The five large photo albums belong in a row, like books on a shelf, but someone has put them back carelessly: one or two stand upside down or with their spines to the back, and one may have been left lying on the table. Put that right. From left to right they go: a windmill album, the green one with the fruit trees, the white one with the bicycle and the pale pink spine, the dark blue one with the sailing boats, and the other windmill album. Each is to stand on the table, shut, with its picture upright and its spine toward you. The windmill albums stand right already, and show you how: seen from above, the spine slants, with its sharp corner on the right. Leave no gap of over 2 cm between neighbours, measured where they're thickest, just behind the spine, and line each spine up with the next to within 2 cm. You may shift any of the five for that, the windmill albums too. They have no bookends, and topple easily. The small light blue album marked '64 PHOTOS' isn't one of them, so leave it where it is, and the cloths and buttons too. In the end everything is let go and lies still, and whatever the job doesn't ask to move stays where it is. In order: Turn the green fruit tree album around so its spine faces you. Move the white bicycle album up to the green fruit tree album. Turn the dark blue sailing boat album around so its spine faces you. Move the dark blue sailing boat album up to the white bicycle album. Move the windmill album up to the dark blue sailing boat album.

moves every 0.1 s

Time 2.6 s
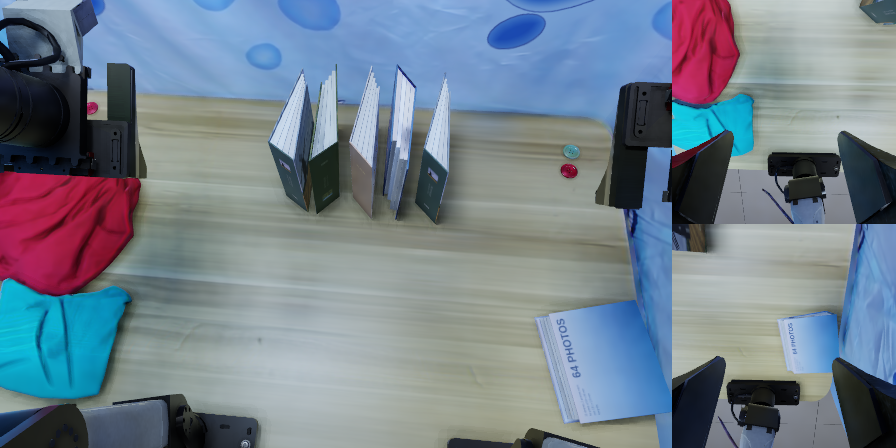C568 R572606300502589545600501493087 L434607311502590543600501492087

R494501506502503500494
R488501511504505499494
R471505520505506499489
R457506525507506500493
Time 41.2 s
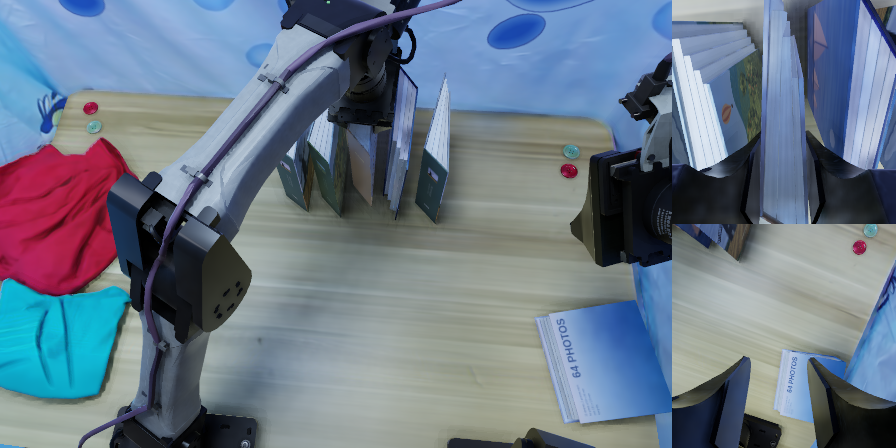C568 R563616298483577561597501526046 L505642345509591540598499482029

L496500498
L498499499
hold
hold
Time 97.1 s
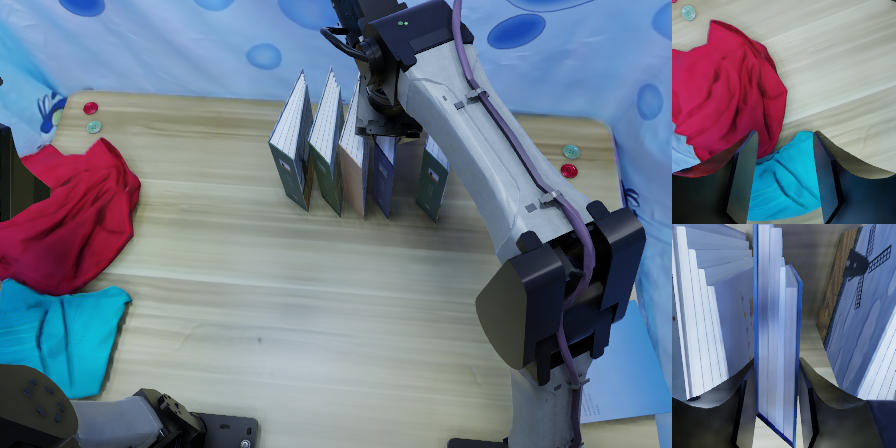C568 R512645343506591541599499487034 L406621314528576559590500457046

R501501500500500500508
R501501497
R502500497
R502500497
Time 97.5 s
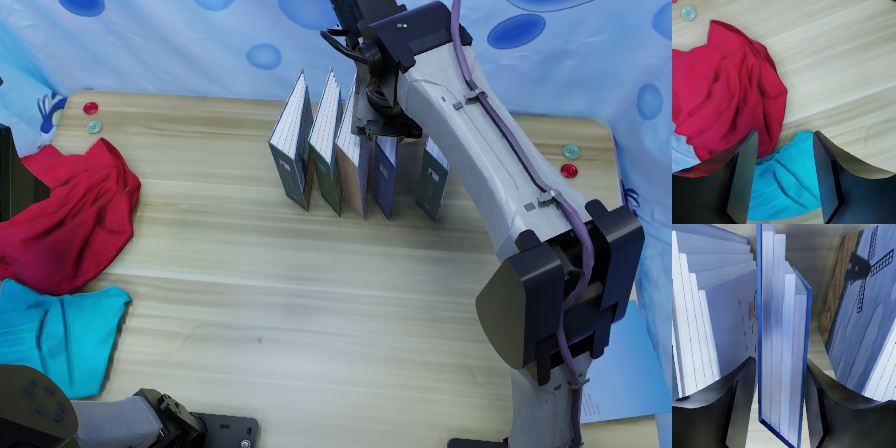C568 R512645343506591542599499487038 L406621314528576559590500457046

R501496497
R501494496
R502490493497499499500
R504485490496500498500
R503478489497500498500
R502477488497500498500
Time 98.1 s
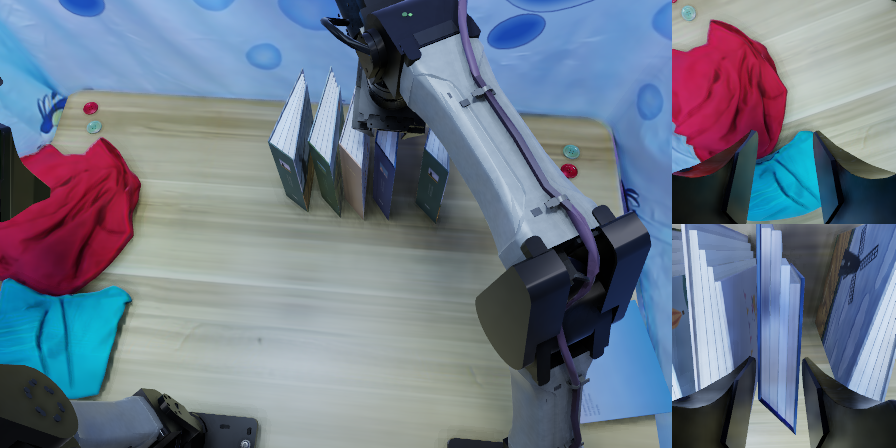C568 R513640342506591542599500486038 L406621314528576559590500457046

R501478484496500498500
R500477482496500498500
R500478482497500498500
R500480483497499498500
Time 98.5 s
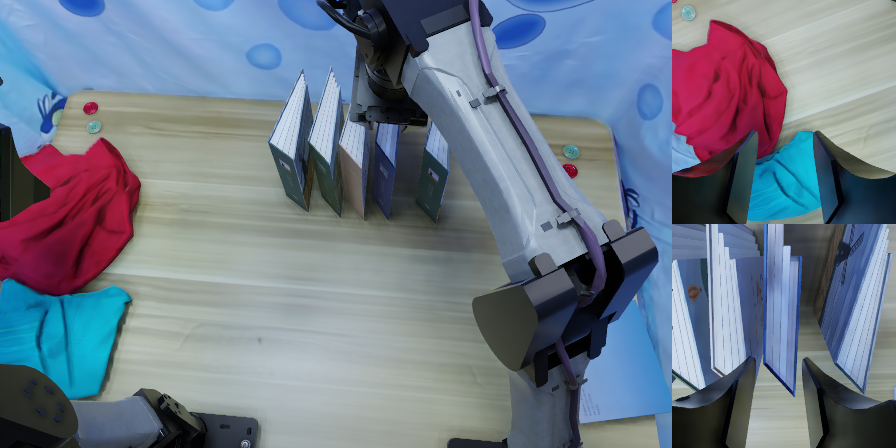C568 R512632339506590542599500487038 L406621314528576559590500457046

R506487488498500498505
R512490493499500498505
R523495497499501497509
R533496499499502496506
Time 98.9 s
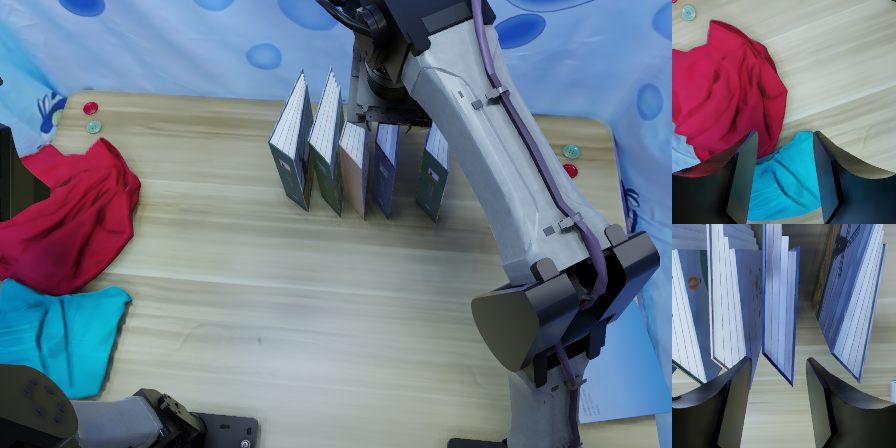C568 R513632338507591541599498487046 L406621314528576559590500457046

R541495500500503496506
R544489502502503497500
R537486506504502498500
R530487509505501499500
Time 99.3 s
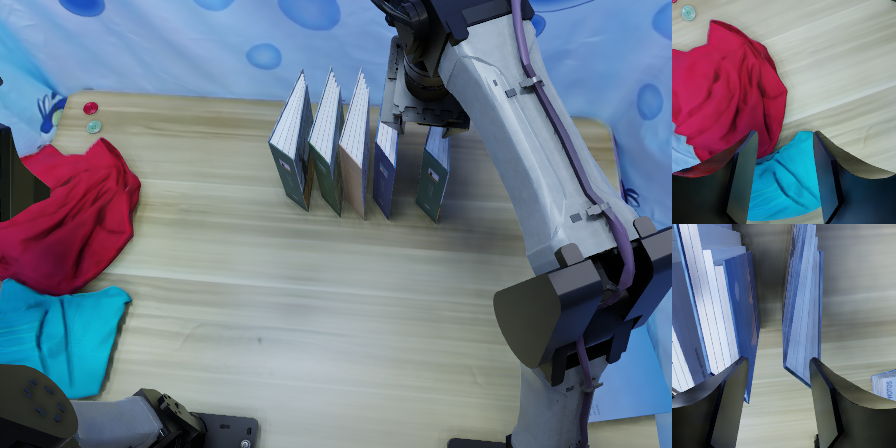C568 R525634339512592537598495481050 L406621314528576559590500457046

R520492512504499499500
R514496512503499499500
R509496511503498499500
R507497511
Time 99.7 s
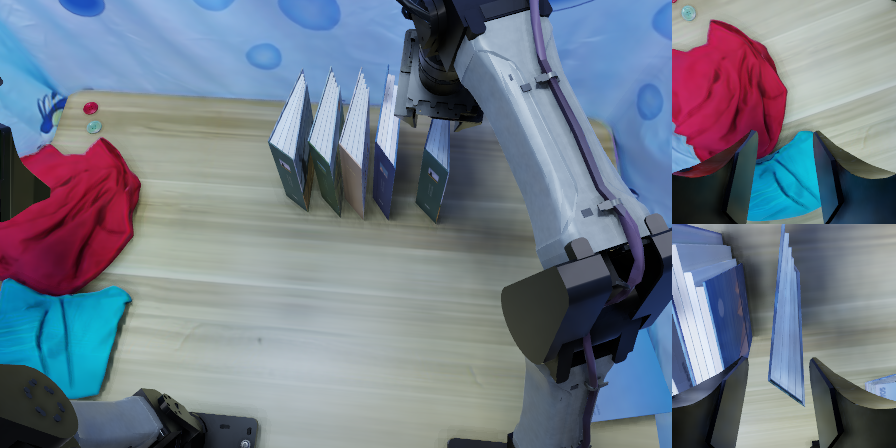C568 R528635341513591538598494481050 L406621314528576559590500457046

R506497509
R506497508
R505498507
R504498507
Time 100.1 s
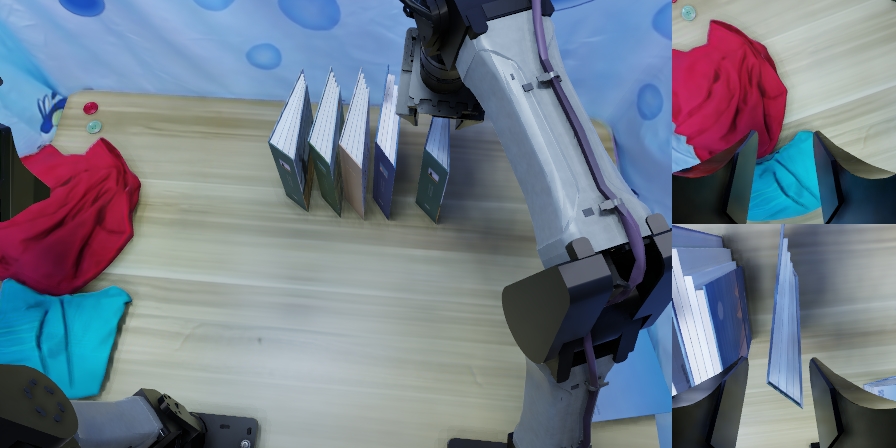C568 R529634342513591539598494481050 L406621314528576559590500457046

R504498507
R504498506
R504498505
R503498503
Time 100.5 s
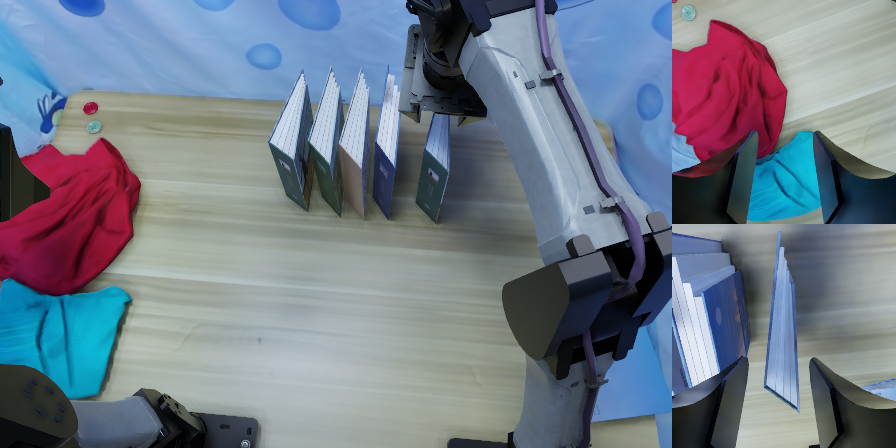C568 R530634343513591540598494482050 L406621314528576559590500457046

R501498502
hold
hold
hold
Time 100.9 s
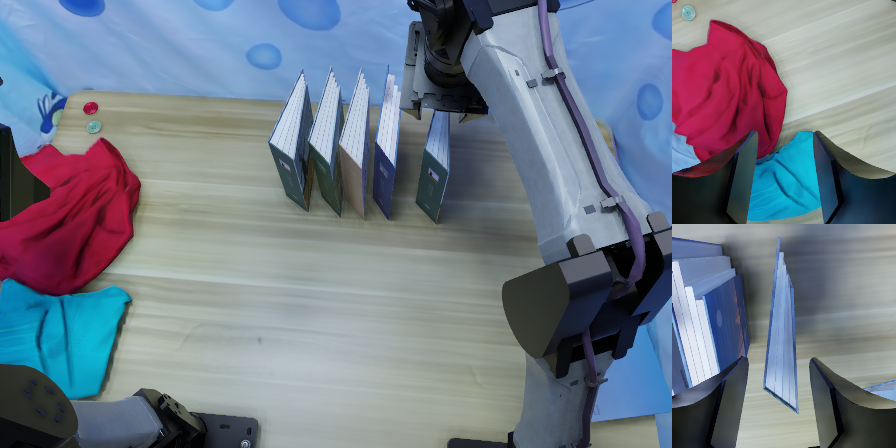C568 R530634343513591541598494482050 L406621314528576559590500457046

hold
R500503500500501501500
R501505501
R501508504
R502512506501501502500
R502516505
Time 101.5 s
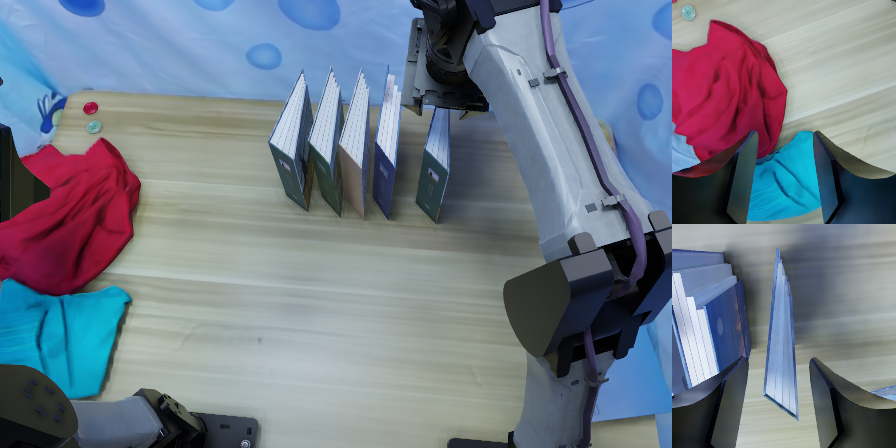C568 R531635345513590542598495481050 L406621314528576559590500457046

R501519503
R500516502
R499514502
R499514499499500502500
